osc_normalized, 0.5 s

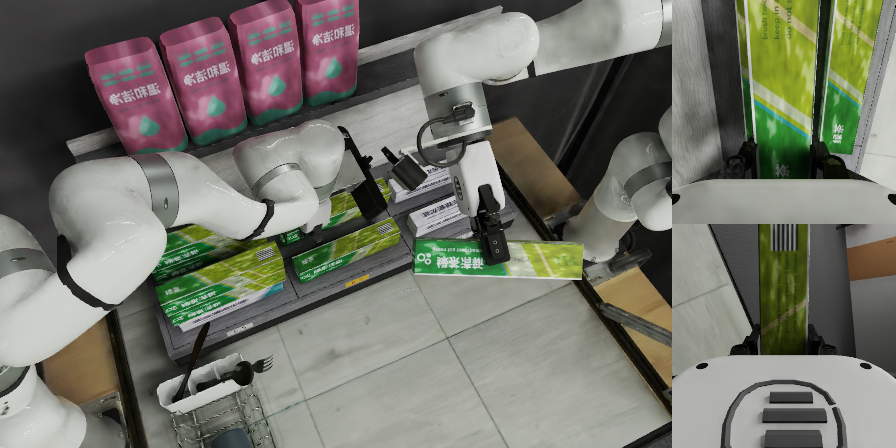R -86 -131 407, -83 8 -55, -51 27 82, 39. L 196 49 178, 18 7 -98, -98 -4 -18, 35. Camera -322 210 1070, 47 -21 -86, -40 -92 1

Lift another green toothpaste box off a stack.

[0.005, -0.019, -0.005, -0.077, -0.179, -0.056, 0.41, -0.018, -0.003, 0.013, 0.000, 0.000, 0.000, 0.42]
